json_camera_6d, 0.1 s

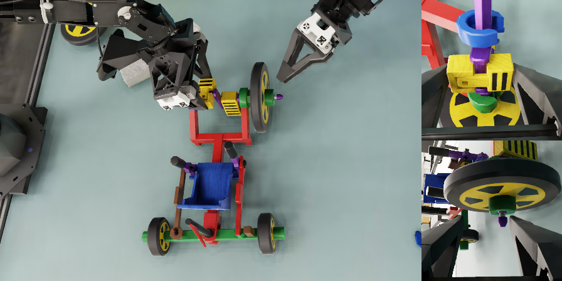R 125 -110 695, -67 69 26, 30 -7 95, 39. L -10 -86 726, 50 48 72, 14 -87 48, 51. Camera 707, -27 -36 -89
{"right": {"position": [0.125, -0.110, 0.695], "rotation": [-0.676, -0.719, 0.160, 0.299, -0.069, 0.952], "gripper": 0.039}, "left": {"position": [-0.010, -0.086, 0.726], "rotation": [-0.856, 0.136, 0.499, 0.141, -0.867, 0.478], "gripper": 0.051}}

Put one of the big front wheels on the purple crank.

{"right": {"position": [0.125, -0.111, 0.695], "rotation": [-0.676, -0.720, 0.159, 0.298, -0.070, 0.952], "gripper": 0.039}, "left": {"position": [-0.010, -0.085, 0.728], "rotation": [-0.856, 0.135, 0.499, 0.142, -0.867, 0.477], "gripper": 0.039}}
